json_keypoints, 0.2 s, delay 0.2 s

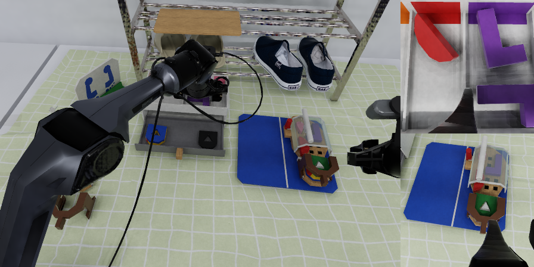R 270 -278 204, 65 6 -76, 9 -100 0, 31. L 512 38 103, 51 0 -86, -2 -100 -1, 71. Camera -20 18 579, 64 1 -77, 5 -100 2
{"right": {"points": [191.4, -284.4, 295.2, 267.5, -252.6, 204.4, 272.0, -303.0, 204.6]}, "left": {"points": [450.3, 37.6, 206.3, 511.0, -7.4, 102.6, 512.6, 83.4, 103.9]}}

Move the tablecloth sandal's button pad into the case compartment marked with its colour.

{"right": {"points": [191.4, -284.4, 295.3, 267.5, -252.1, 204.5, 272.0, -303.5, 204.7]}, "left": {"points": [448.5, 40.1, 216.6, 510.8, -6.4, 114.5, 512.4, 84.4, 114.6]}}
